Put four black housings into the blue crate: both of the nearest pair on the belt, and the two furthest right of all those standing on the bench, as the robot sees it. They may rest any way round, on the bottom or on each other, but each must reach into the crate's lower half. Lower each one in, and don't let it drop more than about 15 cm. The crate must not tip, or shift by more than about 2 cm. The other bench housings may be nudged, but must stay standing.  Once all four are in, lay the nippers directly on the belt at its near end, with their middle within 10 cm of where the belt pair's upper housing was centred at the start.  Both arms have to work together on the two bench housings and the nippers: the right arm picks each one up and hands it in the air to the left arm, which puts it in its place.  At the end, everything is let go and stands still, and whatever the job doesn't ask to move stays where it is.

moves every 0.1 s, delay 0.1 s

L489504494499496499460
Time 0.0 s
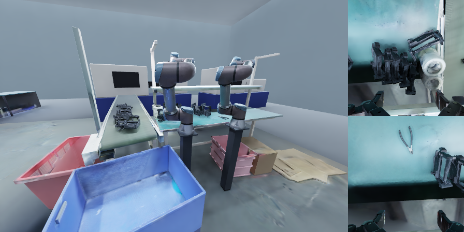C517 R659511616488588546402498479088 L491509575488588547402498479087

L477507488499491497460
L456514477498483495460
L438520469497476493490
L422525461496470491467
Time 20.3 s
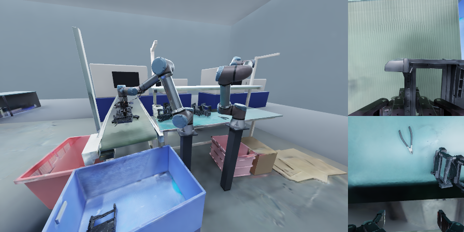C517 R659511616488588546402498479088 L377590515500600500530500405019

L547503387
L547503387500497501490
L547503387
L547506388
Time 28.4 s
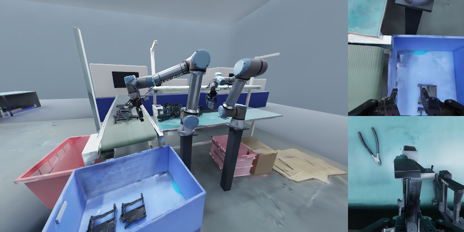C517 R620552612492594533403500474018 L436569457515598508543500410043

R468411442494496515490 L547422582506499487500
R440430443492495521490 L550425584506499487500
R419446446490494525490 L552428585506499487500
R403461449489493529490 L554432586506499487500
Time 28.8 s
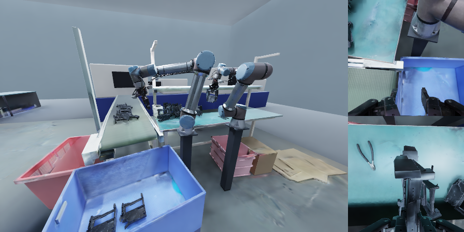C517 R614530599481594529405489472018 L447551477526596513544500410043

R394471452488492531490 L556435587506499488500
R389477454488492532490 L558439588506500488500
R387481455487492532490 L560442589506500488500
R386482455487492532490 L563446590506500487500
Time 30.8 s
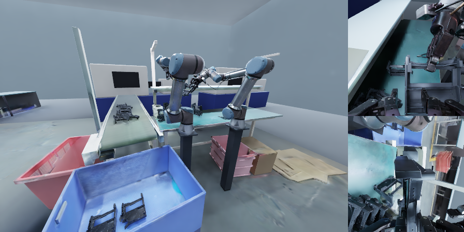C517 R539515569418557495446421471018 L513502572563571533547500412043

L501499502
hold
hold
hold
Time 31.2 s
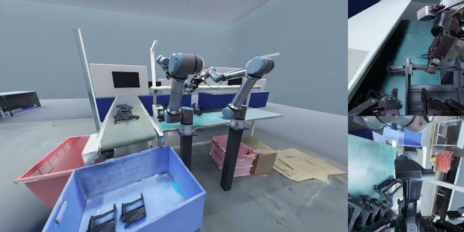C517 R539515569418557495446421471018 L513502573563571532547499412043

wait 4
L507508504
L514516509499501501500
L523527515
L530535519498502502500
L531536519498502502500
L530535517
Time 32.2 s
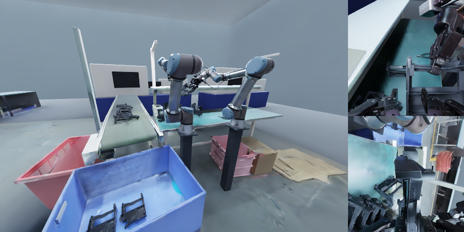C517 R539515569418557496446421471018 L518507576562572531546499411043

L527532515
L525530513
L519522509
L513515506
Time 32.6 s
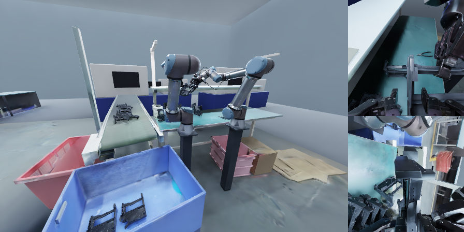C517 R539515569418557496446421471018 L524515580562573530545499411043

L507509503
L504505501
L502502501500500500460
L501501500500500500460
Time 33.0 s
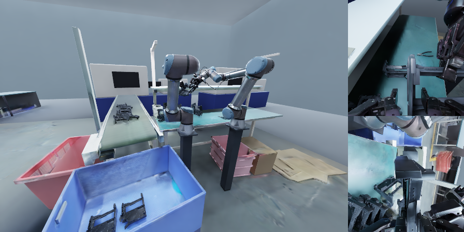C517 R539515569418557496446421471018 L527518581562573530545499411043

L500500500500500500460
hold
L499499500500500500468
L499499500500500500482
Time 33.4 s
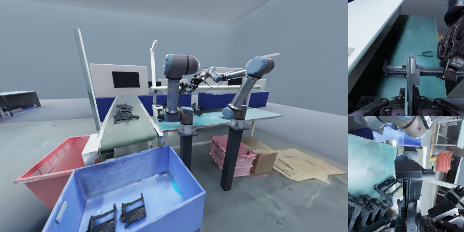C517 R539515569418557496446421471018 L527518581562573530545499411012

L499499500500500500494
L499499500500500500494
R500501500500500499527 L499499500500500500495
R500501500500500499527
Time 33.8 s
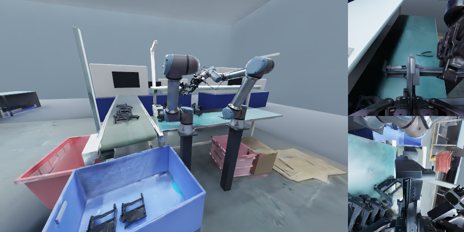C517 R539515569418557495446421471018 L527518581562573530545498411005

R500501500500500499527
R501501500500500499527
R512493501500500500519
R523485502500500500505
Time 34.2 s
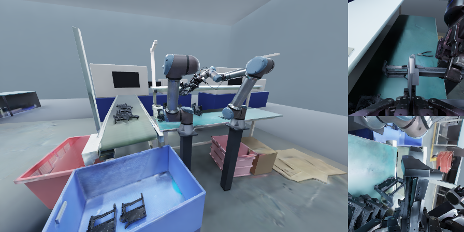C517 R539515569419558495446421471045 L527518581562573530545498411004

R545476507502501498500
R563470511504501496500
R569495524511504486500 L490501490500500501495
R570522536517506478500 L481502480499500502495
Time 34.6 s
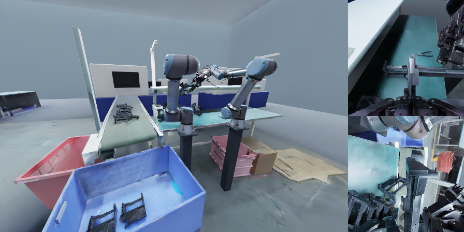C517 R548510571420559497444423470045 L527518581562573530545498411004

R566550547522507470500 L463504462498500505495
R563568554525508465500 L448506446497501507495
R560579559526509462500 L434508433496501509495
R558584561527509461500 L426508424495501510495
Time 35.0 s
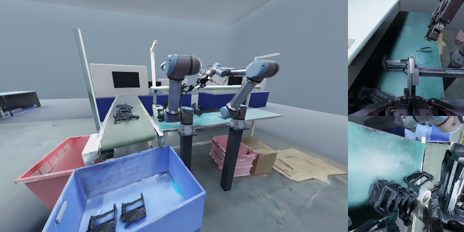C517 R564519581435575512427442463045 L519519574559575529545499411004

R552586564526509463500 L421509418495501510495
R547586565524508465500 L419509415495501510495
R536579562520507471500 L419509413495501511495
R526572558516506476500 L419510412495501511495
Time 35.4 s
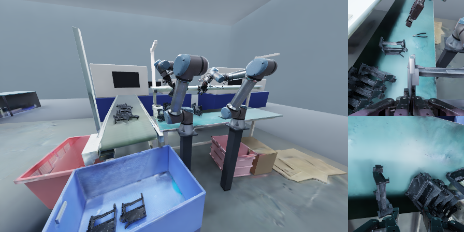C517 R577540596462586533411477460045 L500521555553581525544499410004

R515565555512504483500 L421512409495501511495
R507561552509503487500 L423514407494500511495
R500553547506502492500 L428518405494500511495
R496547542504501495500 L432521403494500511495
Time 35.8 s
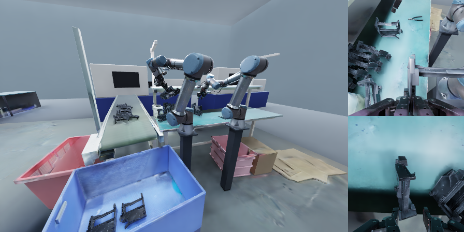C517 R582556610478587544408496462045 L480524534545587522544500410004

R496534530502501497500 L438526400494501512495
R497523520 L444530397494501512495
R499513511 L453536395494501513495
R500507506 L460540393494501513495
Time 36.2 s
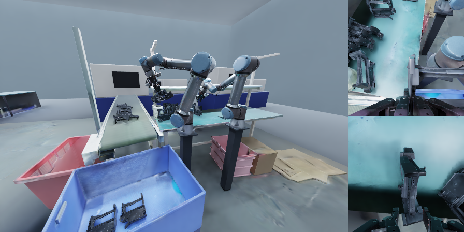C517 R581565618481587546407500463045 L464529511536592517544500410004

R500503503 L472547392493501513495
R500501502 L480551392493501512495
L493556393493501512495
L502559395494500512495
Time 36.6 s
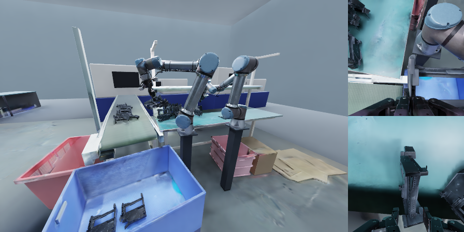C517 R581566619482587546407501463045 L456540485526596512543500410004

L512563398494500512495
L519566401494500511495
L524572406495501511495
L526577411495501510495
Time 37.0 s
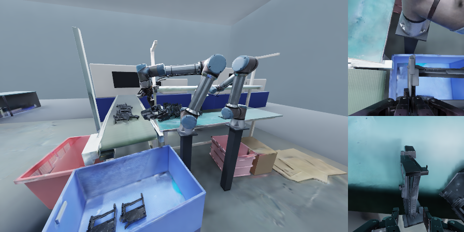C517 R581566619482587547407501463045 L457555461516598508543500410004

L526584418495501509495
L525590424496500508495
L523596432496500507495
L521601439496500507495
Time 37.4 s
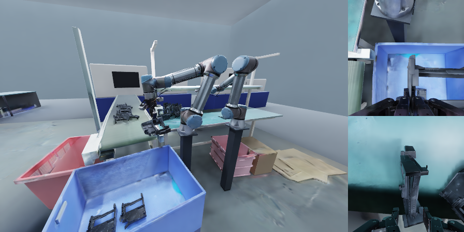C517 R581566619482587547407501463045 L462574440508600504542500409004

L519606448497500506495
L517610455497500505495
L514613465498500504495
L513616472498500503495
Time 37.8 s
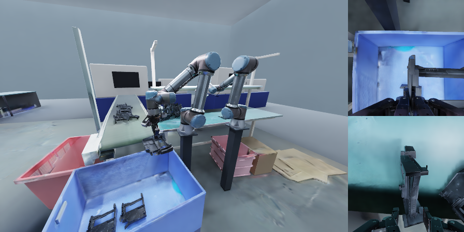C517 R581566619482587547407501463045 L466599427503600502542500409004

L510617481
L509618487
L507619493
L506619497
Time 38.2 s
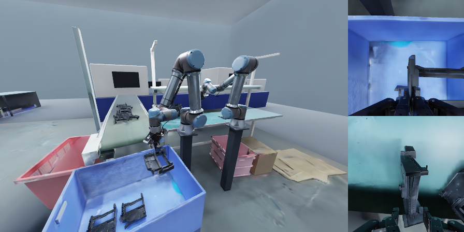C517 R581566619482587547407501463045 L467627421501600500542500409004

L505620500
L505620501
L504620501
L504621501
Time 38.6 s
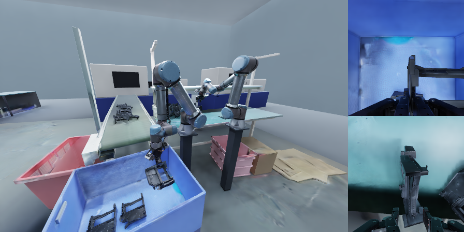C517 R581566619482587547407501463045 L468659420501600500542500409004

L504621502
L504621502
L504612502
L503604502
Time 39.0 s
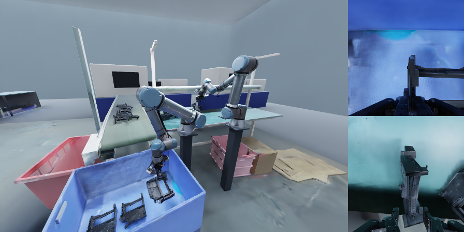C517 R581566619482587547407501463045 L468685420501600500542500409004

L503591502
L503580501
L502569501
L502561501
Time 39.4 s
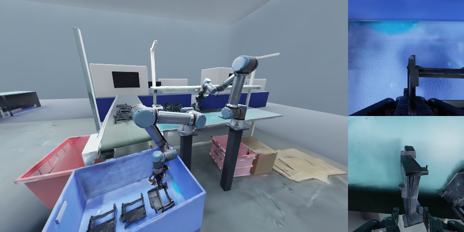C517 R581566619482587547407501463045 L468708420501600500542500409004

L501543501
L501528500
L501515500500500500539
L501507500500500500539
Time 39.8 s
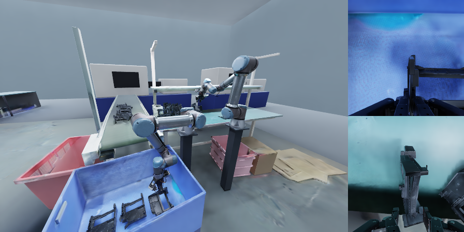C517 R581566619482587547407501463045 L468719420501600500542500409004

L501503500500500500539
L501501500500500500539
L500500500500500500529
L500500500500500500516
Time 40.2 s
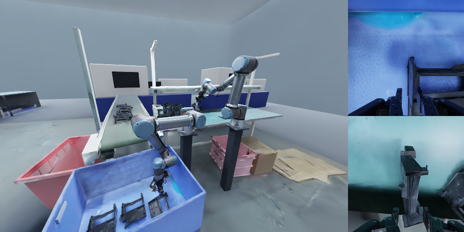C517 R581566619482587547407501463045 L469721420501600500542500409035

hold
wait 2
R497510502 L500486501
R493519505 L500473501
R491529508 L499448502
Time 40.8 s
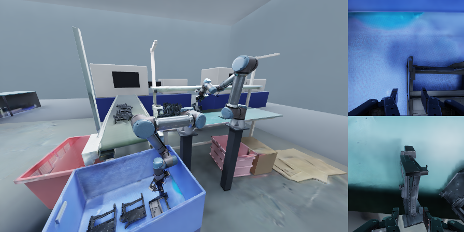C517 R580567619482587547407500463045 L469720420501600500542500409043

R489536510 L499428502
R490539510 L499409503
R491540510 L499397503
R493539510 L500390504
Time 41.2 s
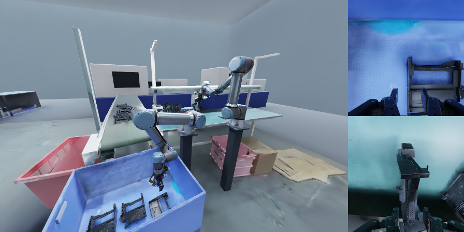C517 R578575621482587547407500463045 L468705421501600500542500409043

R495537509 L500386504
R497528507 L501385504
R498519504 L501384505
R500511502 L500384507
